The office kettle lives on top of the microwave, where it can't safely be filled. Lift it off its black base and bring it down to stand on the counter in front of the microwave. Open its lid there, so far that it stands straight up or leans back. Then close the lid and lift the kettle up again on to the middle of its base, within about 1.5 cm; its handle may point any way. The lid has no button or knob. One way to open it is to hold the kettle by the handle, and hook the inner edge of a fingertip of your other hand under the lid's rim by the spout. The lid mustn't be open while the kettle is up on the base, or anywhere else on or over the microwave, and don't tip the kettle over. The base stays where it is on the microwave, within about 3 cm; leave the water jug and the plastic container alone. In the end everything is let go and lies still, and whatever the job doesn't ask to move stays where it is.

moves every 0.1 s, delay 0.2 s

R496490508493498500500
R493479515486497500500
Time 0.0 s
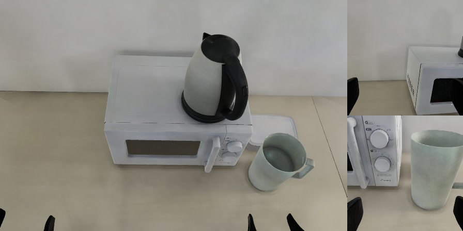C557 R574702299499526596600500501100 L432659288512502599599496488099

R488461526485494500500
R484449533488493501500
R481446538492492501500
R480446539495491501500
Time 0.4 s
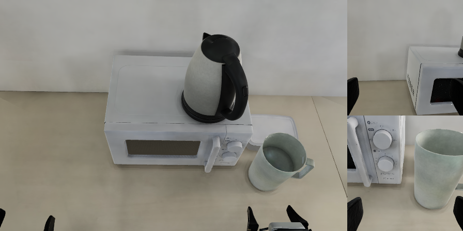C557 R571692306495541591600500505100 L432659288512502599599496488099

R480446539498490501500
R480446539500489502500
R480445539502489502500
R480445539504489502500
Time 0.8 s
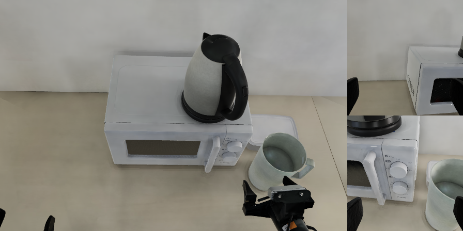C557 R565674318485544589599503515100 L432659288512502599599496488099

R480444540506489501500
R481444540507488501500
R481444540509488501500
R480444539510487501500
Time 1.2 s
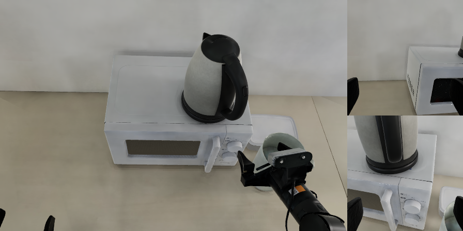C557 R558655331474538589596504527100 L432659288512502599599496488099

R481449536510488501500
R483453532510489500500
R490470520507493500500
R495486510503496499500
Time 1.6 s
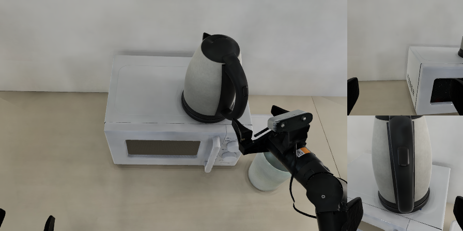C557 R552638344461529588592503540100 L432659288512502599599496488099

R498496504
R499499502
hold
hold
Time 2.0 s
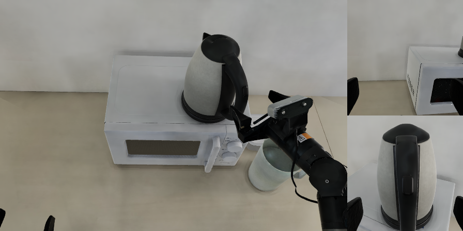C557 R550635346459526587591502542100 L432659288512502599599496488099

hold
hold
hold
hold
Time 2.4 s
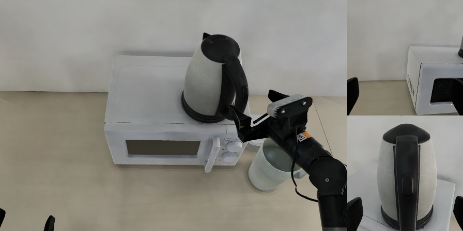C557 R550635347459527587590501543100 L432659288512502599599496488099

R496497511500499500483
R493494523500499501483
R493496519500499501491
R491501519500499500485
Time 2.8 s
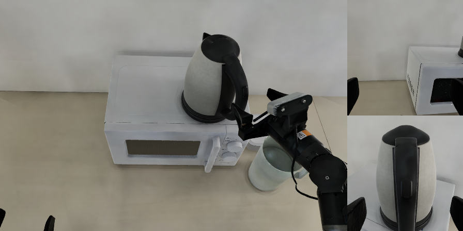C557 R550634351458527587590501544084 L432659288512502599599496488099

R491503519500500500486
R491502520501501500493
R494502516
R495501513501501501488
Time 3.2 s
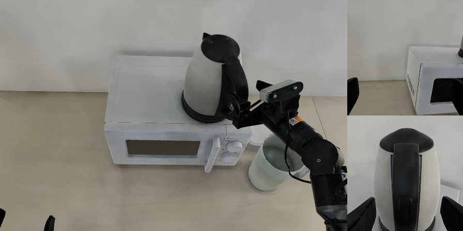C557 R547635356456528586589501545070 L432659288512502599599496488099

R496500511501501501488
R496500510501501501493
R496499509
R496499508
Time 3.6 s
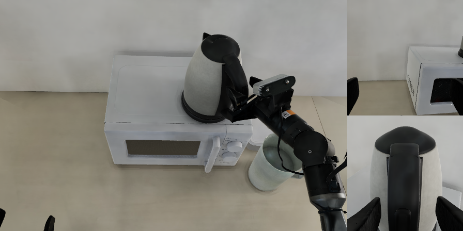C557 R545637360457528586589501545059 L432659288512502599599496488099

R495499508
R496499508
R497499506
R499498503
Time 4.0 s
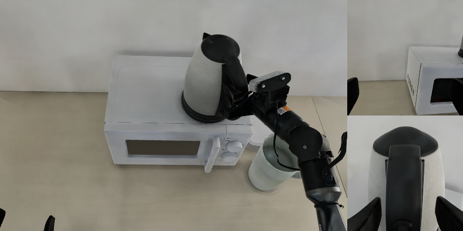C557 R544637363456528586589502545058 L432659288512502599599496488099

R500498501
R500497500
R500497500
R500497500
R500498500
hold
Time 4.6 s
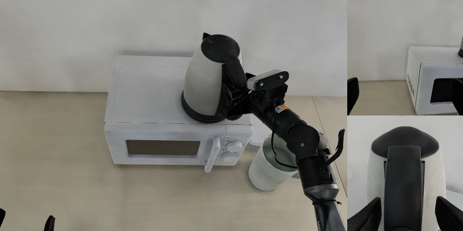C557 R544637363457527586590502544058 L432659288512502599599496488099

hold
hold
hold
R497501500500500500495
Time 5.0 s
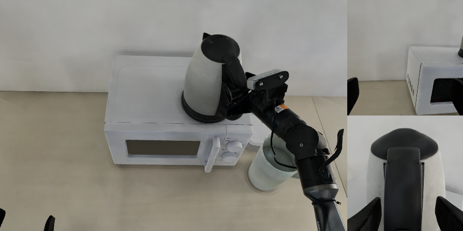C557 R544637363457527586590502544057 L432659288512502599599496488099

R494501500500500500495
R494502503500500500490
R495503505500500500492
R497503505500500499490
R498504506500500499493
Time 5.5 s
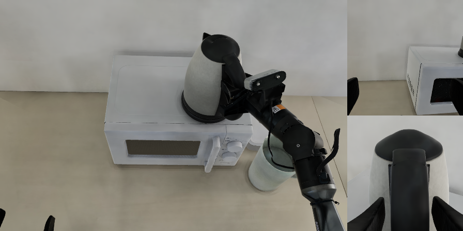C557 R542637363457526586590501544047 L432659288512502599599496488099

R499503505500500500486
R499502504500500500489
R499501503500500500464
R499502503499500500469
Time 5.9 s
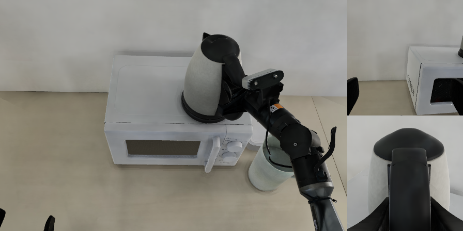C557 R542637364458526587590501544031 L432659288512502599599496488099

R499502503499500500471
R499502503499500500471
R499502502499500500471
R499490501
